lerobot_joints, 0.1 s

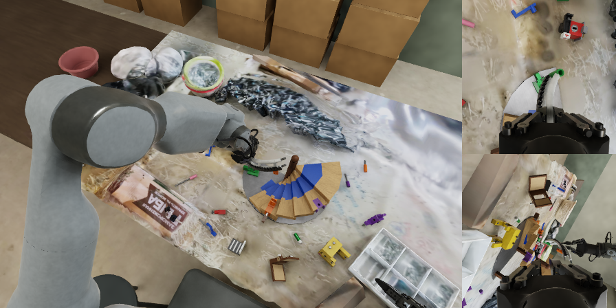R joints 27 -6 -92 84 -82 28 68, 389 -345 168, 39 89 -24, -38 39 84, 17. L joints 105 91 -39 -92 103 4 -24, 586 105 169, 34 -12 -93, 89 -27 36, 12. Camera 135 -39 949, 47 23 -85, 44 -90 0
{"right_j1.pos": 27.4, "right_j2.pos": -5.7, "right_j3.pos": -92.2, "right_j4.pos": 84.0, "right_j5.pos": -82.3, "right_j6.pos": 27.9, "right_j7.pos": 68.3, "right_grip.pos": 18, "left_j1.pos": 104.7, "left_j2.pos": 90.5, "left_j3.pos": -39.2, "left_j4.pos": -91.8, "left_j5.pos": 102.9, "left_j6.pos": 3.5, "left_j7.pos": -23.9, "left_grip.pos": 13}

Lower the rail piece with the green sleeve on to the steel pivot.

{"right_j1.pos": 27.4, "right_j2.pos": -5.7, "right_j3.pos": -92.2, "right_j4.pos": 84.0, "right_j5.pos": -82.3, "right_j6.pos": 27.9, "right_j7.pos": 68.3, "right_grip.pos": 19, "left_j1.pos": 103.7, "left_j2.pos": 91.9, "left_j3.pos": -45.8, "left_j4.pos": -97.2, "left_j5.pos": 114.9, "left_j6.pos": -3.7, "left_j7.pos": -20.6, "left_grip.pos": 0}
